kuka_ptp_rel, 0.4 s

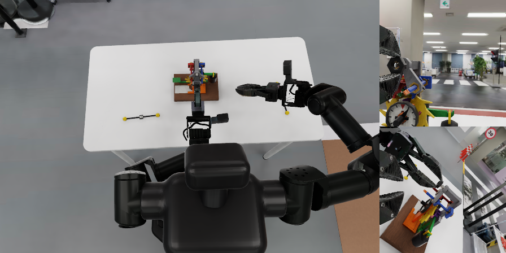R joints -38 -72 45 -105 -91 34 33, 456 -152 242, 28 89 -35, 67 -44 -59, 17. L joints -18 13 -68 -102 -81 69 -9, 523 24 208, 100 1 -1, -1 -3 -100, 25. Camera -24 57 1250, 30 0 -95, -2 -100 -1

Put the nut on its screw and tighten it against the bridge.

R: GRIP(17.4)
L: PTP_REL {A1 -0.28, A2 -0.10, A3 0.25, A4 0.29, A5 0.41, A6 -0.29, A7 0.15}
L: GRIP(0.0)
